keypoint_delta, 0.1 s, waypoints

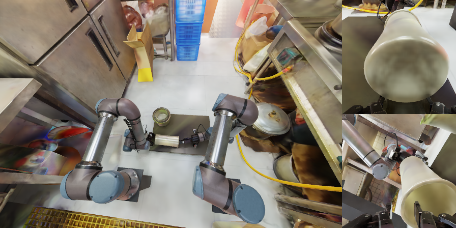R 26 1050 285, -98 2 -21, -7 90 43, 39. L -214 1124 320, 78 62 -8, -9 0 -100, 59. Camera 1204, -5 87 49, 100 6 0

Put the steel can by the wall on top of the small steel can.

R498496500498529516502463484 L499501500501499505501499496
